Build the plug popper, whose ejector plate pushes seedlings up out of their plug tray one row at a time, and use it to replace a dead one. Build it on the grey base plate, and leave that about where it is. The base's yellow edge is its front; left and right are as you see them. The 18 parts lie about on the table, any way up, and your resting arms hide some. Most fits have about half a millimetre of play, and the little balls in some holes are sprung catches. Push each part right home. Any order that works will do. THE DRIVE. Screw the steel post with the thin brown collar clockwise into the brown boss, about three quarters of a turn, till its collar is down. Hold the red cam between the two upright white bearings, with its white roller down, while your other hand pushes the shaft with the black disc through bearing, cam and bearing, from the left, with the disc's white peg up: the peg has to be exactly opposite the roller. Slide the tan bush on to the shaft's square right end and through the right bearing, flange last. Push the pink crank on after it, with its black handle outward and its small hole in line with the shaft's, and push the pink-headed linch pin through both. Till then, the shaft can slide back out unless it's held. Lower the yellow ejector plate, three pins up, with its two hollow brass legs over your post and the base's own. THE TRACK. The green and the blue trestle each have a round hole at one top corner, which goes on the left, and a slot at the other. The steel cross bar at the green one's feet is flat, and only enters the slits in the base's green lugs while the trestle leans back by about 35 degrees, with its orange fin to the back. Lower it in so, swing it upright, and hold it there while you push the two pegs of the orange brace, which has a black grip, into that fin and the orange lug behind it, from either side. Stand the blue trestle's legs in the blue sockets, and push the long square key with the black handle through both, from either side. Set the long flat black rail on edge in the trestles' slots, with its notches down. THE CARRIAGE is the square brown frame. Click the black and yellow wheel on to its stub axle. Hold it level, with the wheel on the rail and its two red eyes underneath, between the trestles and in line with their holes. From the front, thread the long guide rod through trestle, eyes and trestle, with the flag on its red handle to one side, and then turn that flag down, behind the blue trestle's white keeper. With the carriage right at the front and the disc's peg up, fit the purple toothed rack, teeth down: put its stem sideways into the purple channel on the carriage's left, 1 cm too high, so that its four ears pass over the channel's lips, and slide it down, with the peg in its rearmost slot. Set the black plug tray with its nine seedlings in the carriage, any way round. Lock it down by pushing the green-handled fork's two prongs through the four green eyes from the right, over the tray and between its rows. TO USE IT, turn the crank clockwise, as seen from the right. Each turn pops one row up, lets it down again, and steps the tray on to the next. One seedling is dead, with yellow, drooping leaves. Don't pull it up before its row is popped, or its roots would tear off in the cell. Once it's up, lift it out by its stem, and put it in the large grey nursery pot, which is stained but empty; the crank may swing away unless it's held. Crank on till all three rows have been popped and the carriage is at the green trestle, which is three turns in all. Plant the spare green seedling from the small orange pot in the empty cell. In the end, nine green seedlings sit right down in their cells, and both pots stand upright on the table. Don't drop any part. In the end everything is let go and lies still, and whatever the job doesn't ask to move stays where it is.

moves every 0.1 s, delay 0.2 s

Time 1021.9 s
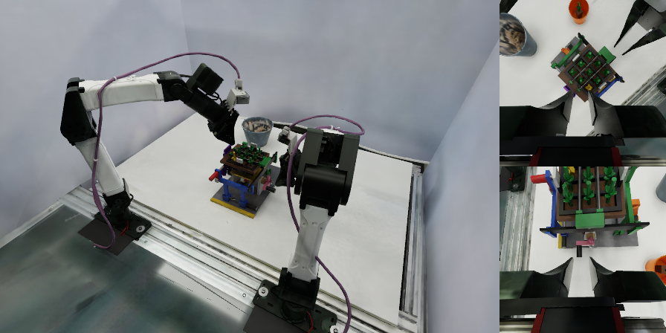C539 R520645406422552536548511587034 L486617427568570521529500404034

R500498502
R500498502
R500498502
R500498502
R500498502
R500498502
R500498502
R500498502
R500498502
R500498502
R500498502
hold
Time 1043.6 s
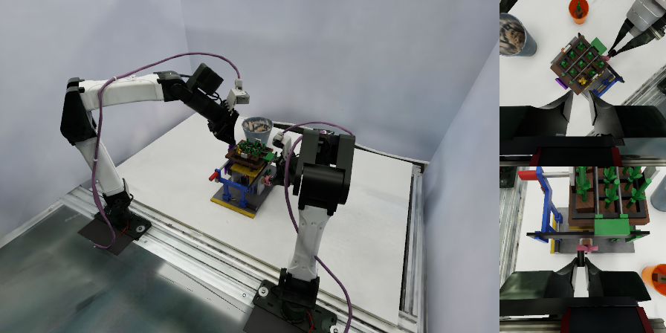C539 R517649411423550540547503588015 L486617427568570521529500404034

R503500505502500500490
R502500502
R502500501
hold
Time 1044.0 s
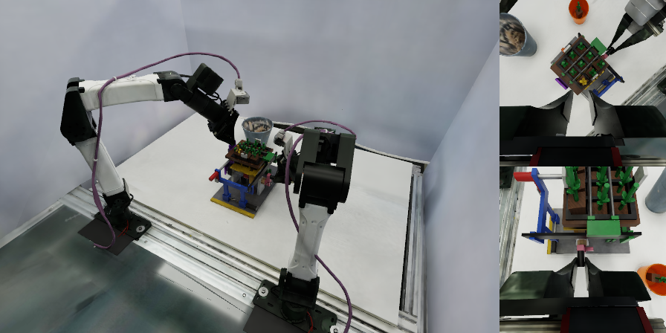C539 R518648413423550541547501588015 L486617427568570521529500404034

hold
hold
hold
hold
hold
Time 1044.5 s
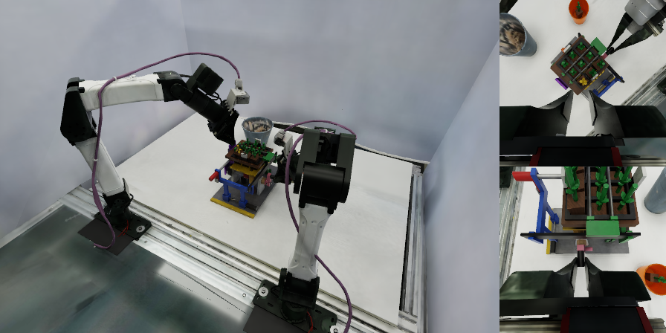C539 R518648413423550541547500588015 L486617427568570521529500404034

hold
hold
hold
hold
